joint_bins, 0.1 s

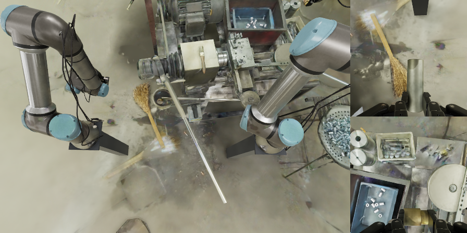R joints 66 -69 70 -89 -87 -129, 639 -619 1082, -2 6 -100, -97 -25 1, 38. L joints 75 -44 142 -193 -96 -15, 387 498 621, 6 -13 -99, 1 99 -13, 26. Camera -184 -7 1885, 27 2 -96, 3 -100 -1

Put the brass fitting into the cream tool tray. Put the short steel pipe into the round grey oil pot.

125 142 116 128 129 124 0 117 111 132 137 127 132 0
